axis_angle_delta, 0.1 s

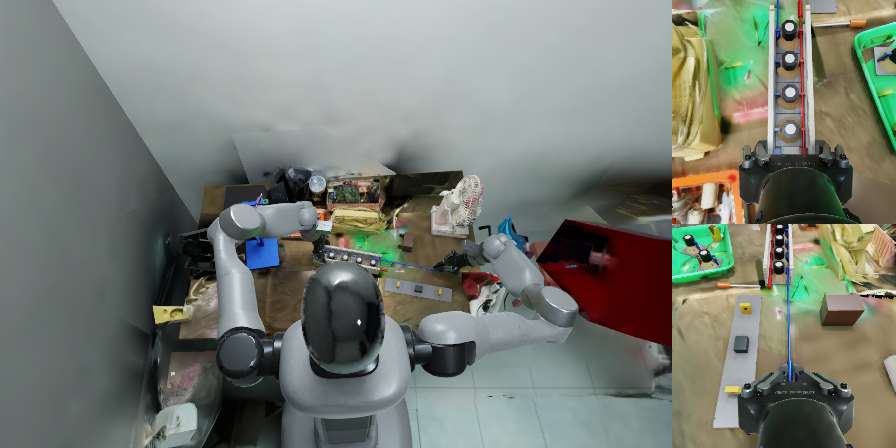R 410 -383 35, 15 55 -82, 96 -27 0, 9. L 503 32 26, -7 -25 -97, -96 27 0, 65. Camera -193 9 1502, 49 -1 -87, -6 -100 -2

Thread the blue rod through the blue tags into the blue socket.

right position: 0.5 2.1 -0.1; rotation: -0.68 0.14 0.72 0.1; gripper: 0.0
left position: 0.0 0.0 0.0; rotation: -0.31 0.18 0.93 0.1; gripper: 2.4
